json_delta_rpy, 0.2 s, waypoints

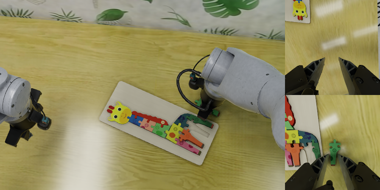R 466 -121 22, -1 0 -100, 92 -38 -1, 24. L 327 337 122, 0 0 -100, -97 23 0, 37. Camera 100 27 1084, 34 4 -94, 11 -99 0

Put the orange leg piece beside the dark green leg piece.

{"right": {"position": {"x": 0.6, "y": 0.2, "z": 2.8}, "rotation": {"roll": 0.1, "pitch": 0.0, "yaw": -0.3}}, "left": {"position": {"x": -0.1, "y": 0.0, "z": 0.0}}}
